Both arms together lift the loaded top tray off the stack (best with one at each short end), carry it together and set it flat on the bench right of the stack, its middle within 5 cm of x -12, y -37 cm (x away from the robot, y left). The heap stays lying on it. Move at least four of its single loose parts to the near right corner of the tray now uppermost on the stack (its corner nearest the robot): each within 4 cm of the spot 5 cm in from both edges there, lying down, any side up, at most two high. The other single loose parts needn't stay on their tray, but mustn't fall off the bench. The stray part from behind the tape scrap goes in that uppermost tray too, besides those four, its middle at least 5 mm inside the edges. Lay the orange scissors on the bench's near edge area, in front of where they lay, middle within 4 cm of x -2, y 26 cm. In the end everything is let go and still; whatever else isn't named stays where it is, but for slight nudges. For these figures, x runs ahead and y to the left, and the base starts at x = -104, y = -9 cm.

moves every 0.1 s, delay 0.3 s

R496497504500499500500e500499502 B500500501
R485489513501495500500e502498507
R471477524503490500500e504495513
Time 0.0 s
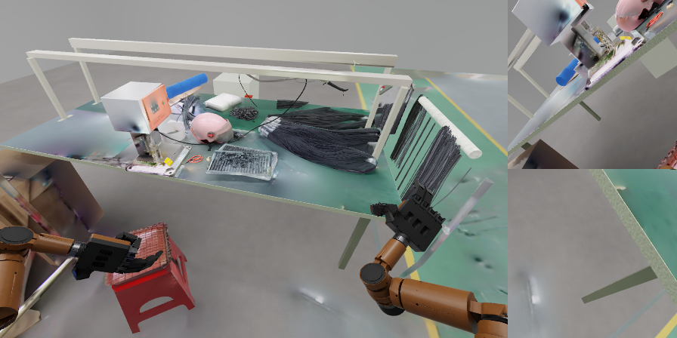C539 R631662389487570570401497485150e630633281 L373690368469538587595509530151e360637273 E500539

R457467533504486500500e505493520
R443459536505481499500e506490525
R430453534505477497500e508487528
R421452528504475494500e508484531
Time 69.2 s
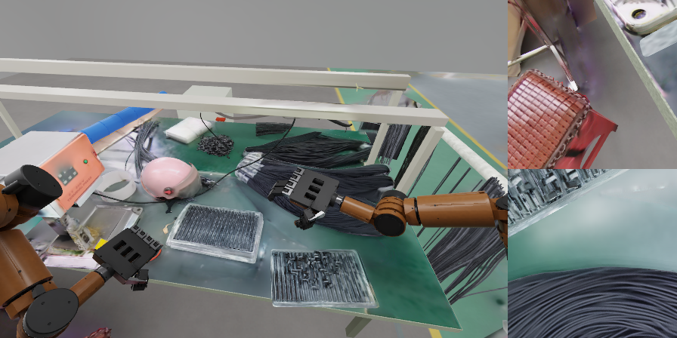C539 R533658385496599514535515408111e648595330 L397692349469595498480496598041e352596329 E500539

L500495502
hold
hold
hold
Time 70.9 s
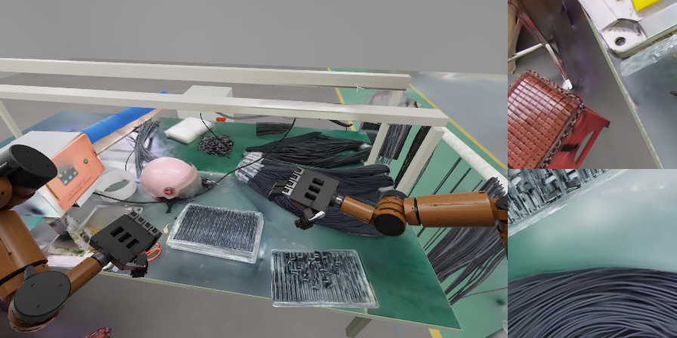C539 R533658385496599514535515408111e648595330 L402679356476597500480495598041e352586334 E500539

L514489570506503491500e493496499
L504488568504503493500e493496499
L494489562503501496500e494496499
L487491552502500498500e495497499
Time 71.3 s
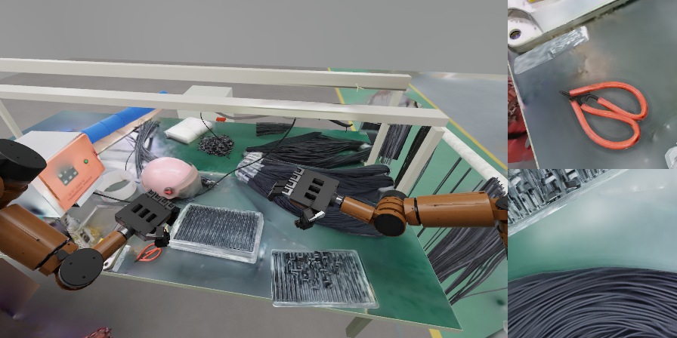C539 R533658385496599514535515408111e648595330 L414677383496599509483490598041e349585333 E500539

L487493538e496498499
L490496522e498498500
L496498508e499499500
hold
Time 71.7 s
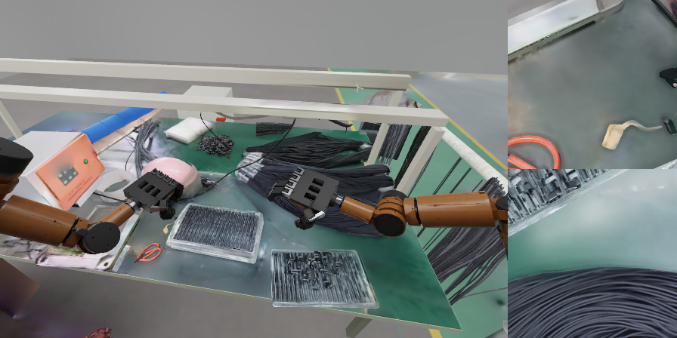C539 R533658385496599514535515408111e648595330 L412673408502599512485488598041e346583333 E500539

hold
hold
hold
L498502495498501501530
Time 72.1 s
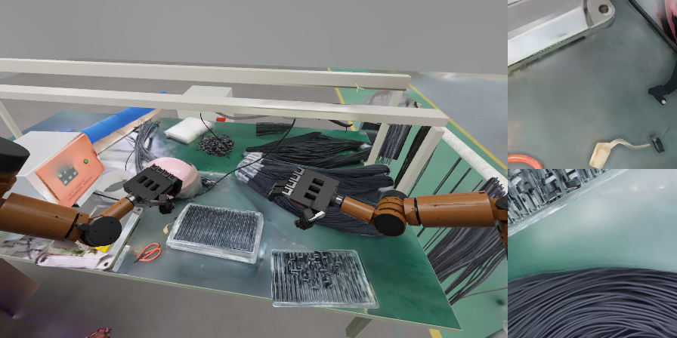C539 R533658385496599514535515408111e648595330 L410672412502599513485487598041e346583333 E500539

L497505489497502502530
L497504488497502503508
L496504488497502503500
L496504489497501502500
L497504490497501502500
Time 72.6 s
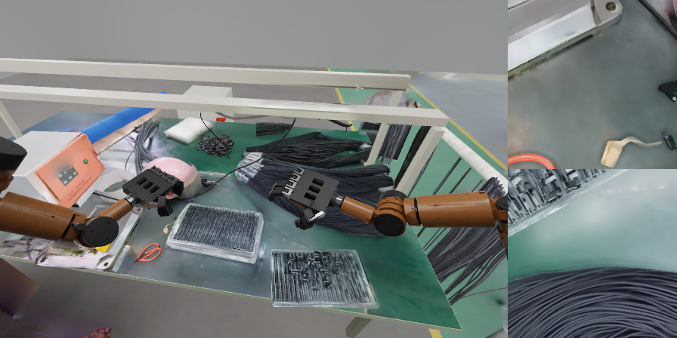C539 R533658385496599514535515408111e648595330 L409673409501599511486490599071e345582333 E500539

L498504490498502503500
L497504490497502503500
L497504490497502502500
L497503492498502502500e492499497
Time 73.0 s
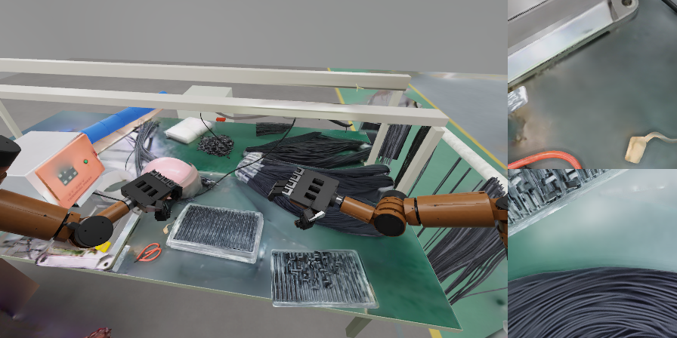C539 R533658385496599514535515408111e648595330 L408675403496600505489494599071e342579333 E500539

L498503492498501502500e492499496
L497503493498501502500
L498503493498501502500
L499501496
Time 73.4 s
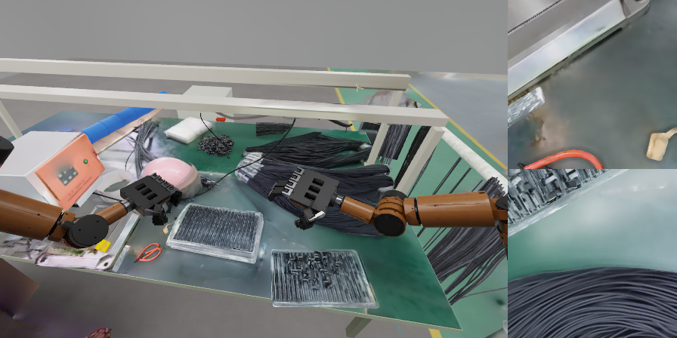C539 R533658385496599514535515408111e648595330 L407677399492600502493498600071e340577332 E500539

L500502498
L500504498499501500500
L500505498
L500505498
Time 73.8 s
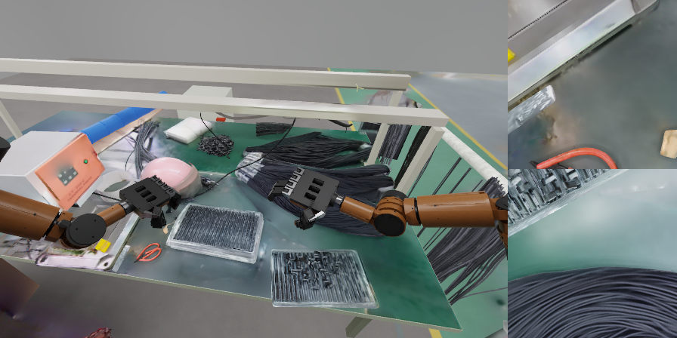C539 R533658385496599514535515408111e648595330 L406678397490600499494500600071e339577332 E500539

L501504498
L500504499499500501500
L500503499e496504497
L501502499e496505496
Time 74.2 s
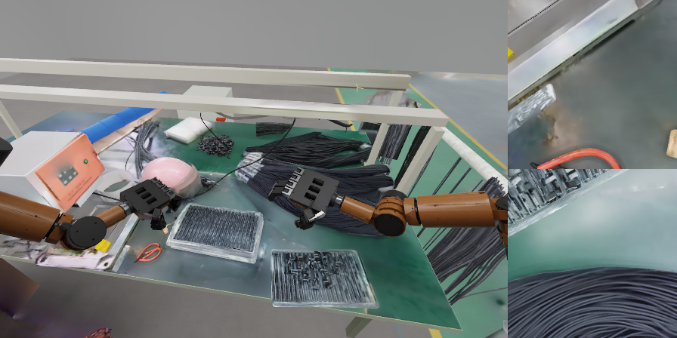C539 R533658385496599514535515408111e648595330 L406680396490599499494501600071e339578332 E500539

L499503498
L500503499
L501502499
L500502499
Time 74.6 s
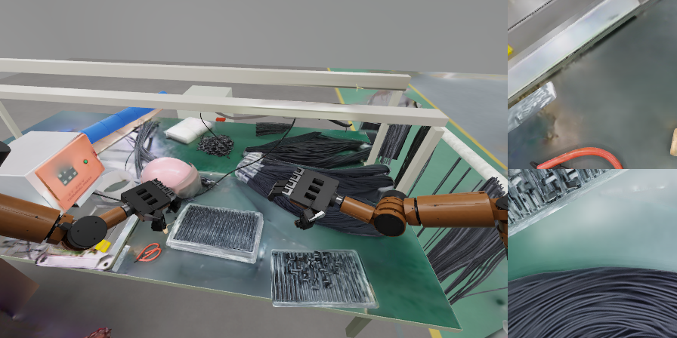C539 R533658385496599514535515408111e648595330 L406682395489599498494501600071e339579331 E500539

L500502499
L500502499
L500502499
L501502499
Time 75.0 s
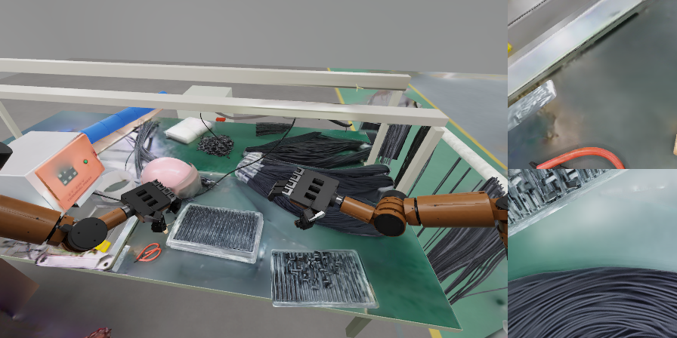C539 R533658385496599514535515408111e648595330 L406683395489599498494502600071e339580331 E500539

L501502499500501501500
L500502499
L500502500
L500502499
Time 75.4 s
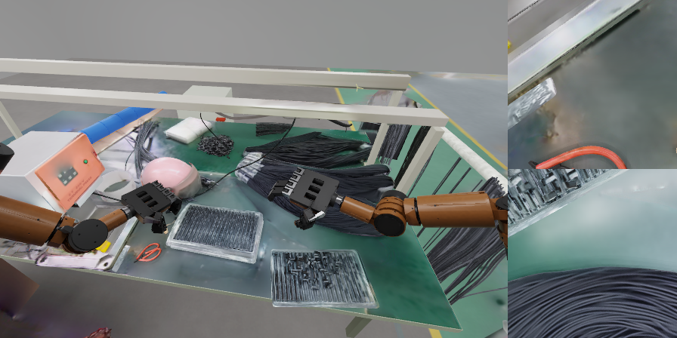C539 R533658385496599514535515408111e648595330 L406684394489599498495502600071e339581331 E500539

hold
hold
hold
hold
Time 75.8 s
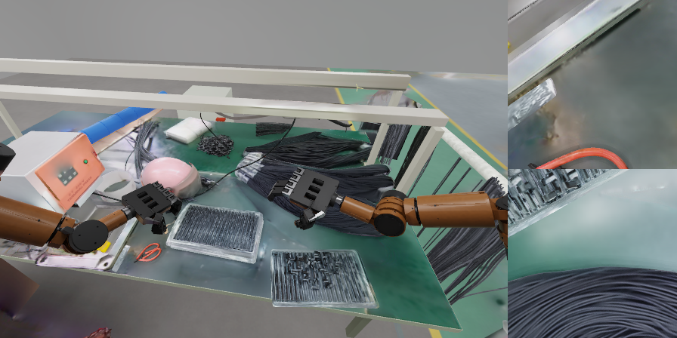C539 R533658385496599514535515408111e648595330 L406684394488599498495501600071e340581331 E500539

L500501500
L500502500
L500502501
L501502501499500500500
L501503500
L500502500
L500502500
L500502500
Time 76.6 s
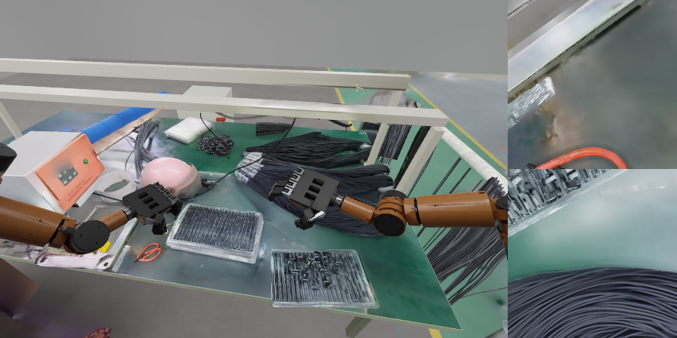C539 R533658385496599514535515408111e648595330 L406685394488599497495502600071e340582331 E500539

L500503500
L500503500
L500502500
L500502500
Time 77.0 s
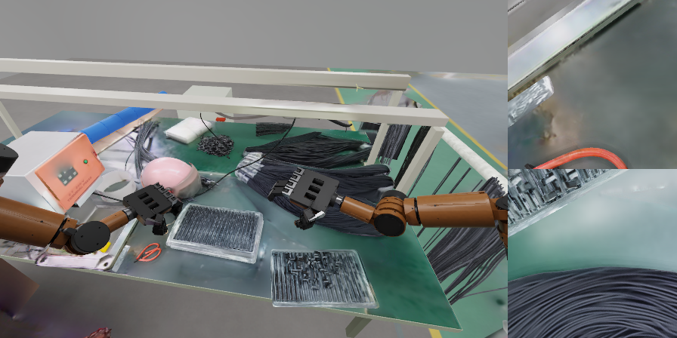C539 R533658385496599514535515408111e648595330 L406686394488599497495502600071e340582331 E500539

L500503500
hold
L500501500
L500502500
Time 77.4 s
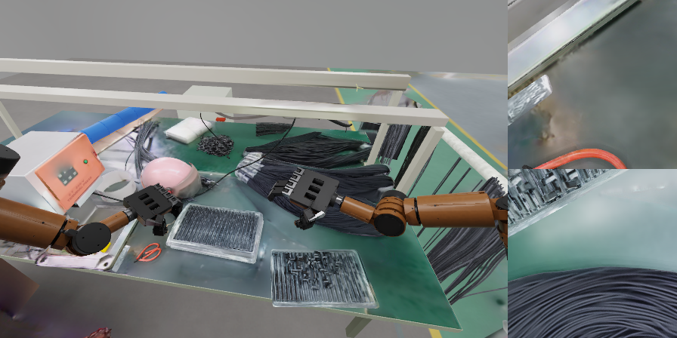C539 R533658385496599514535515408111e648595330 L406687394488599497495502600071e341583330 E500539

L500503500
hold
L500501500
L500502500
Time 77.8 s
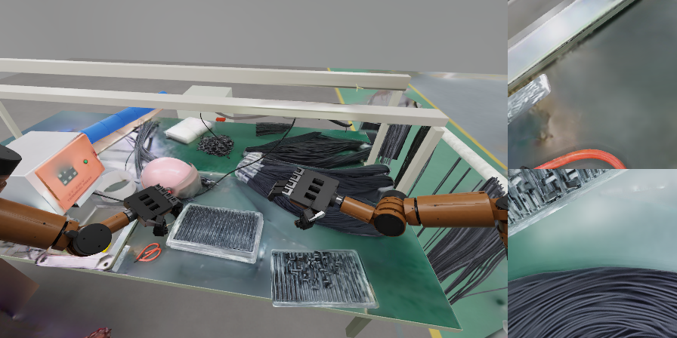C539 R533658385496599514535515408111e648595330 L406688394488599497495502600071e341584330 E500539

L500502500
hold
L500502500
L500503500
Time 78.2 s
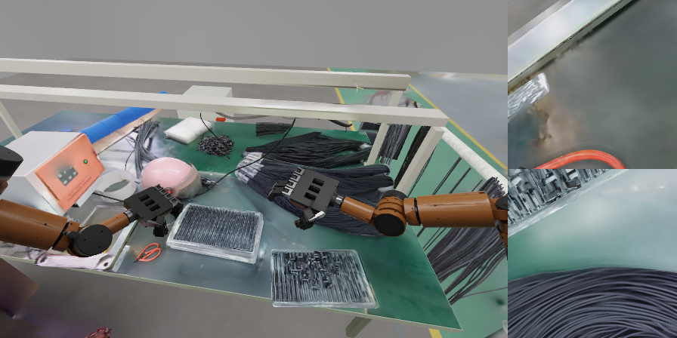C539 R533658385496599514535515408111e648595330 L406689394488599497495502600071e341584330 E500539

L500502500
hold
hold
hold
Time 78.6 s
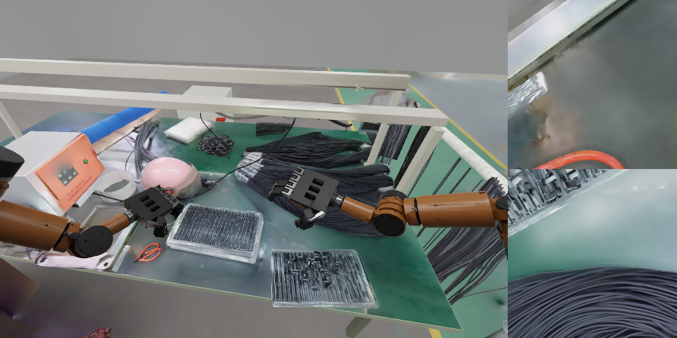C539 R533658385496599514535515408111e648595330 L406690394488599497495502600071e342585330 E500539

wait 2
L498500500
L496500500
L493500501
L490500501501501501500
L489500500
L489501499500501500500
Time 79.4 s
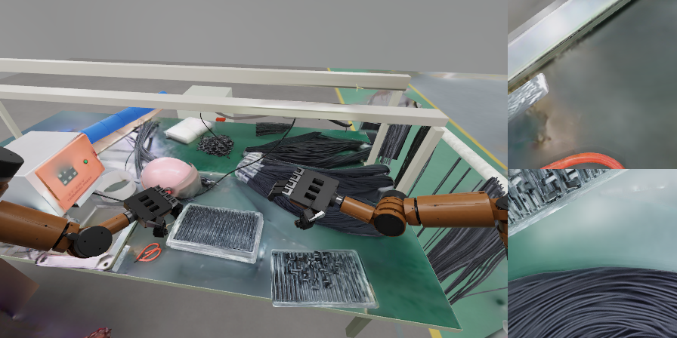C539 R533658385496599514535515408111e648595330 L405690394489599497495502600071e341585330 E500539

L490502498500503500500
L490502497500504500500
L489502497500503500500
L489502497500503501500
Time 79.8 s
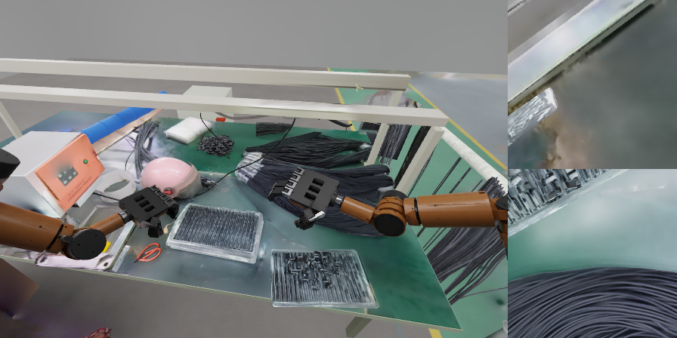C539 R533658385496599514535515408111e648595330 L401690394488599498498502600071e339584329 E500539

L490501496
L490501496500502500500
L494502498
L494502498
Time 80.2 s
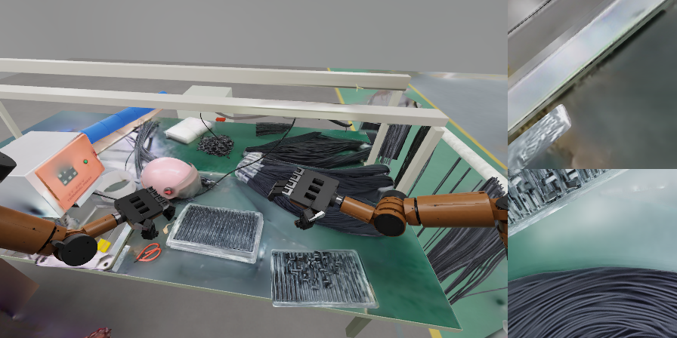C539 R533658385496599514535515408111e648595330 L397690392488599498502502600071e337584328 E500539

L494501497500501500500
L494502498
L494502498500501501500
L494501497
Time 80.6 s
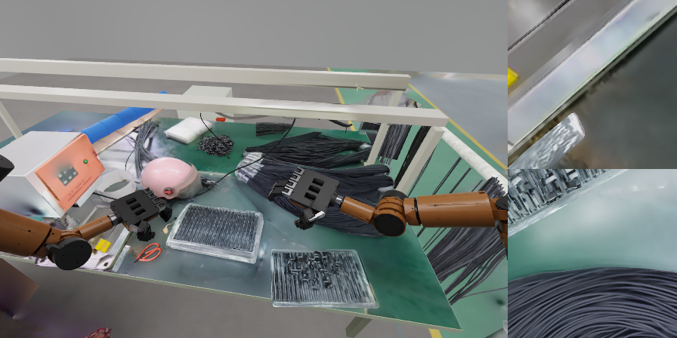C539 R533658385496599514535515408111e648595330 L394691391488599499504502600071e335584327 E500539

L495500498500501500500
L495501498
L495502498
L496501498
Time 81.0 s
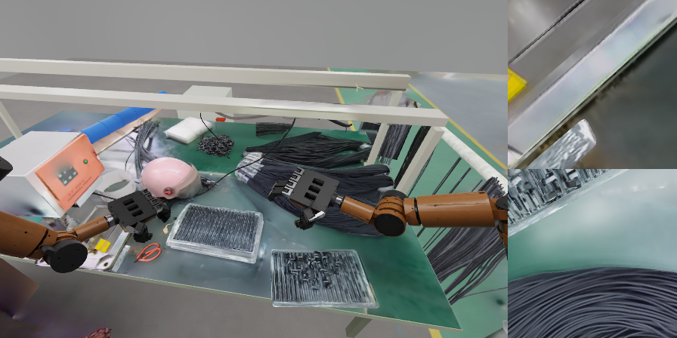C539 R533658385496599514535515408111e648595330 L391691390488599499506502600071e334584327 E500539

L497500499500501500500
L497500499
L496500499
L497500499
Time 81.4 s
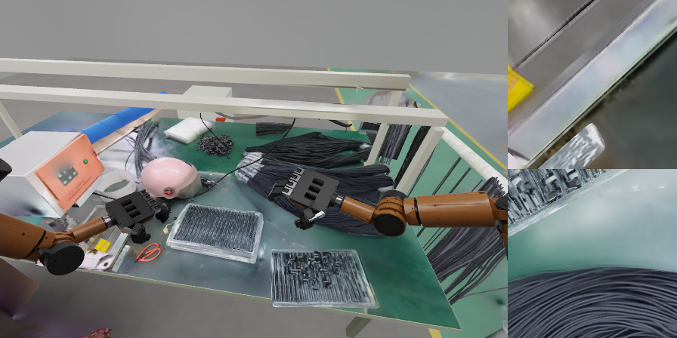C539 R533658385496599514535515408111e648595330 L390692389488599499507502600071e333584326 E500539

L498500499
L498500499
L498500499
L498501499500501500500
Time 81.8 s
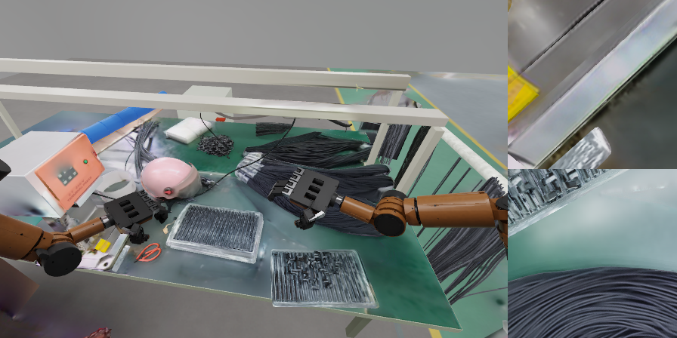C539 R533658385496599514535515408111e648595330 L389692389488599499507502600071e333583326 E500539

L497502499
L497501499
L498500499
L498500499
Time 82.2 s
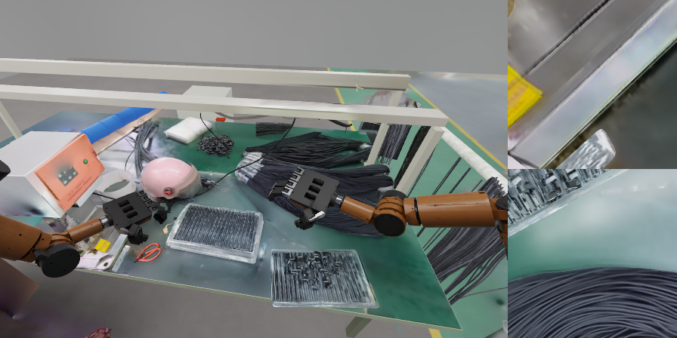C539 R533658385496599514535515408111e648595330 L388692388488599499508502600071e333583326 E500539

L497500499
L497500499500501500500
hold
hold
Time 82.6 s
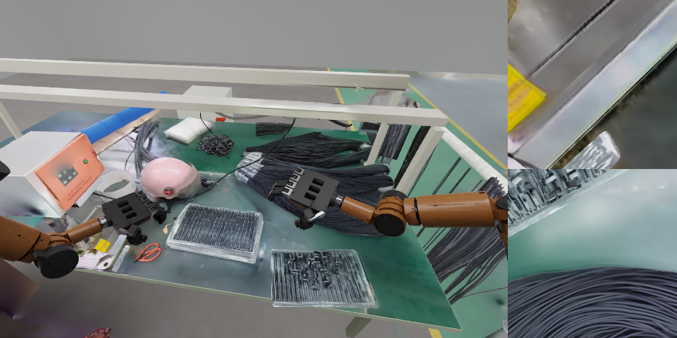C539 R533658385496599514535515408111e648595330 L387692388488599499508502600071e332583326 E500539

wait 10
L501494500
L502488500
L513482502497499500540
L524477504493499500540
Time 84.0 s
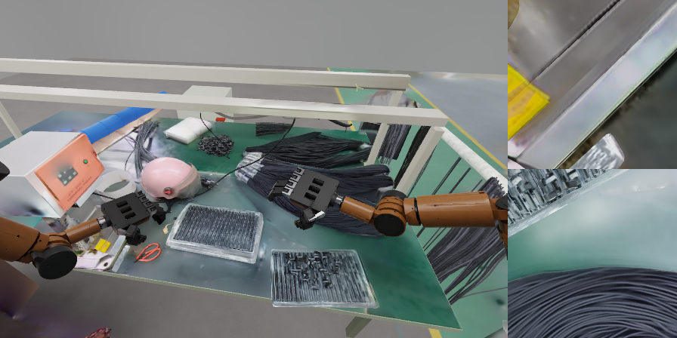C539 R533658385496599514535515408111e648595330 L387692388488599499509502600071e332582326 E500539

L520484505496500499511
L510494504499500499500
L507499500
L506499501
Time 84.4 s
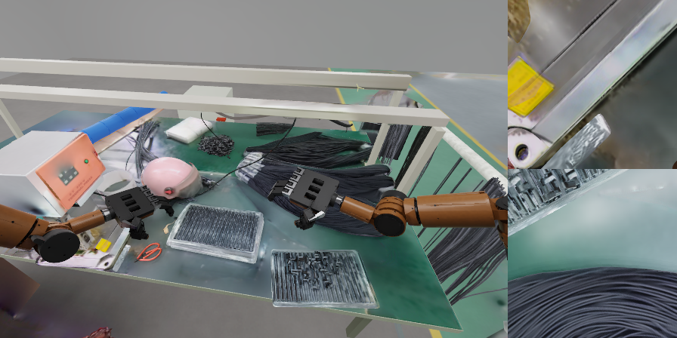C539 R533658385496599514535515407111e648595330 L392685388487599493508508599111e331575327 E500539

L506499501499500500500
L505499501
L505499501499500500500
L504500500
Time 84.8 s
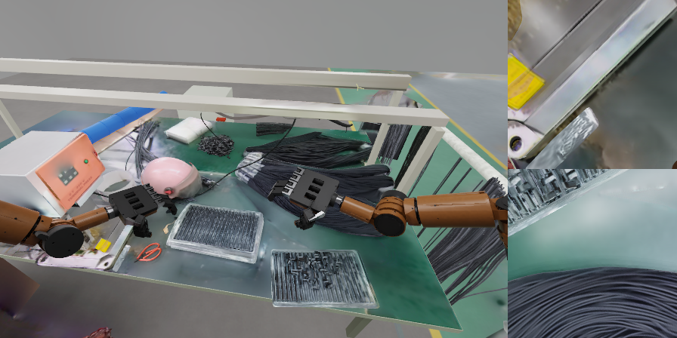C539 R533658385496599514535515408111e648595330 L395684389488599492508509599111e332575328 E500539

L504499501
L504499501
L504499500499500500500
L503500500
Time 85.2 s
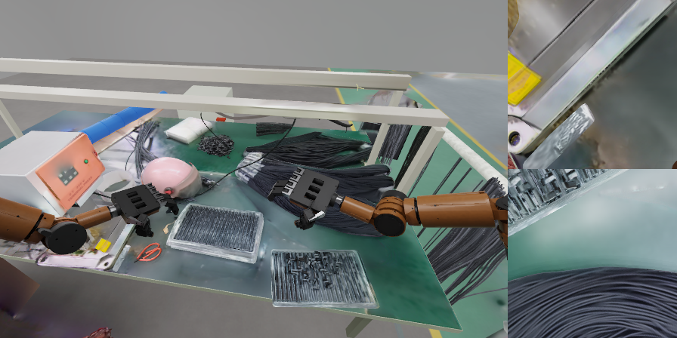C539 R533658385496599514535515408111e648595330 L397684389487599490508511599111e333574329 E500539

L503499501
L503499501
L503500500
L503500500499499500500
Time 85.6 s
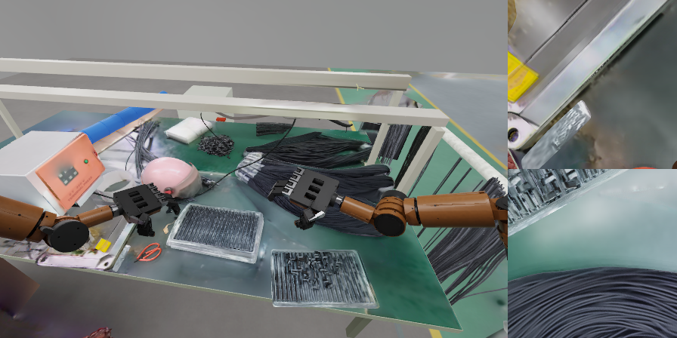C539 R533658385496599514535515408111e648595330 L398684389487599489508512599111e333574329 E500539

L503499501
L503499501e497502498
L503500500e497503497
L502500500
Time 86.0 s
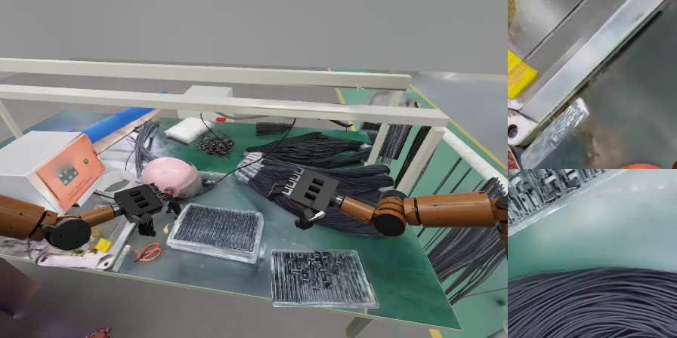C539 R533658385496599514535515408111e648595330 L399684389487599489507512599111e333574329 E500539

L502499500
hold
hold
hold
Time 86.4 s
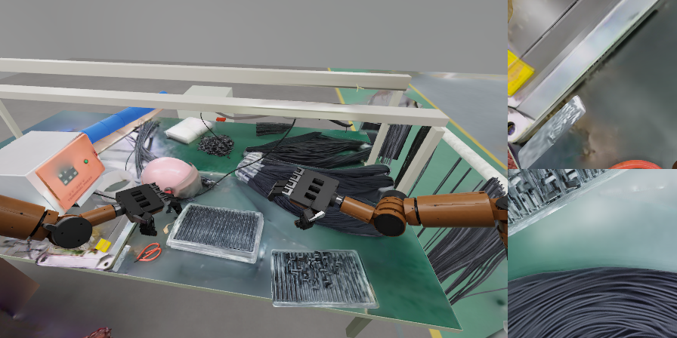C539 R533658385496599514535515408111e648595330 L400684389487599488507512599111e333575329 E500539

hold
L501501501499500500500
L501502501
L500502501
L500502501
L500502501
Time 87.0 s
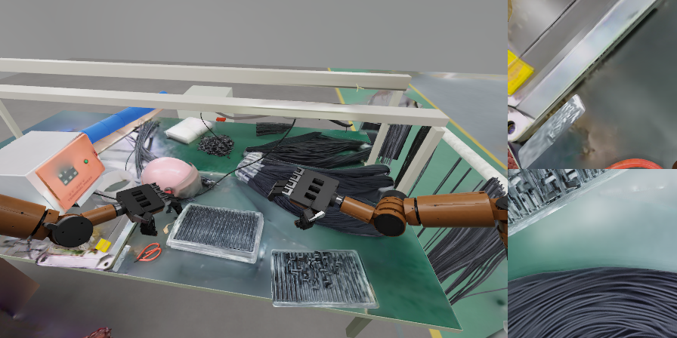C539 R533658385496599514535515408111e648595330 L400684390487598488507513599111e333575329 E500539

L500502501
L500502500
L500502500
L500502501499501499500
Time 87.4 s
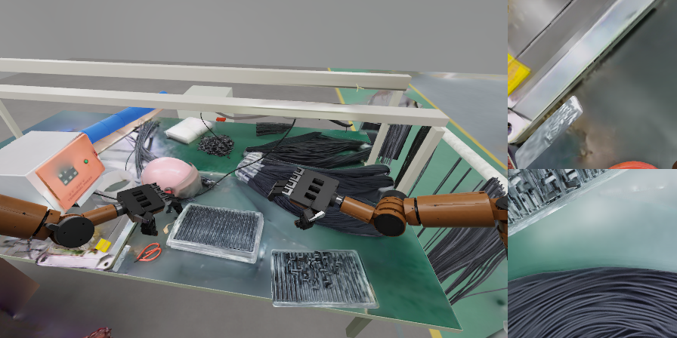C539 R533658385496599514535515408111e648595330 L400684390487598488507513599111e334575329 E500539

L500502501
L500503500
L500503500
L500502500
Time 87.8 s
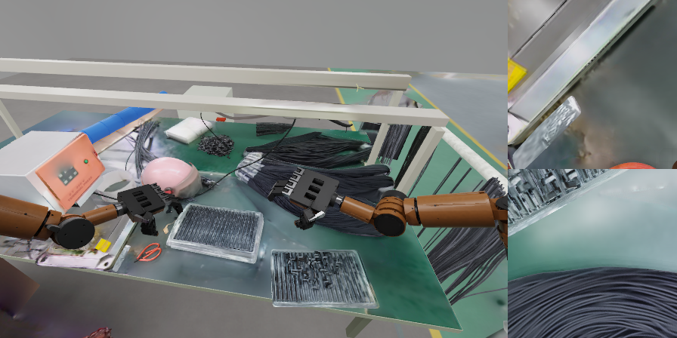C539 R533658385496599514535515408111e648595330 L400685390488598487508514599111e334576329 E500539

L500502500
L500502500
L500502500
L500502500
